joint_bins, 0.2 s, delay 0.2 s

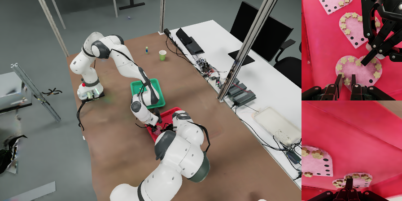R joints 11 39 26 -118 48 139 44, 370 -85 23, -42 57 -70, -80 -60 -1, 0. L joints -44 39 -21 -110 61 146 -100, 335 -39 24, 37 -6 -93, -17 -99 -1, 20. Camera 48 -609 1196, 24 56 -79, 92 -40 0

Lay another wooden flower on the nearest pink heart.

128 128 128 128 128 128 128 1 136 115 121 118 115 127 139 77
